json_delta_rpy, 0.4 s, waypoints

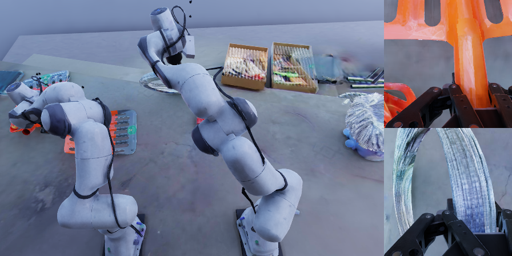R 636 20 341, 4 -18 -98, -100 1 -4, 49. L 515 748 92, 0 1 -100, -100 -6 0, 29. Camera -188 -17 1093, 56 -1 -83, -4 -100 -2

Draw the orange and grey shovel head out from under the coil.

{"right": {"position": {"x": 6.6, "y": -5.2, "z": -9.0}, "rotation": {"roll": 0.0, "pitch": 0.4, "yaw": -0.2}, "grip": 0.12}, "left": {"position": {"x": 0.0, "y": -3.5, "z": 1.7}, "rotation": {"roll": -0.2, "pitch": 0.0, "yaw": 0.1}, "grip": 0.00}}
